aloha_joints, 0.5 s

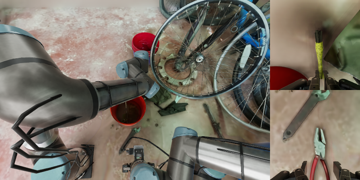R joints 157 -110 149 -130 -90 -112, -20 -19 59, 0 1 -100, -2 -100 -1, 56. L joints 39 -62 104 -114 -115 127, 336 -76 25, -50 -5 -86, 9 -100 0, 10. Camera 63 11 743, 44 -6 -89, -6 -100 3
[0.673, -1.077, 1.810, -1.988, -2.007, 2.225, 0.12, 2.736, -1.922, 2.606, -2.261, -1.573, -1.951, 0.64]

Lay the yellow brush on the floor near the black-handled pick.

[0.703, -1.112, 1.772, -1.907, -1.995, 2.256, 0.00, 2.736, -1.922, 2.606, -2.261, -1.573, -1.951, 0.64]
